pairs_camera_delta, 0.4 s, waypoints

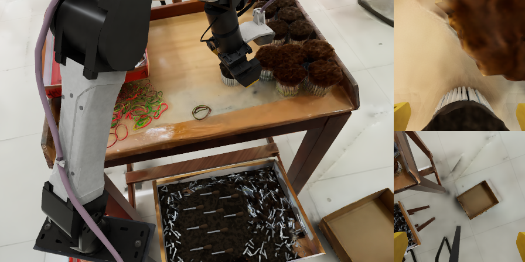R 480 -125 290, 13 11 99, 99 10 -14, 94. L 96 -153 675, 30 43 85, 46 72 -53, 92. Camera 518, -8 -54 -83

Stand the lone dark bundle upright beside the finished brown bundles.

R: position x=+0 y=+0 z=+0 grip=+1 | L: position x=-1 y=+5 z=+6 rotation rx=-0.2 ry=-0.1 rz=+0.3 grip=+1
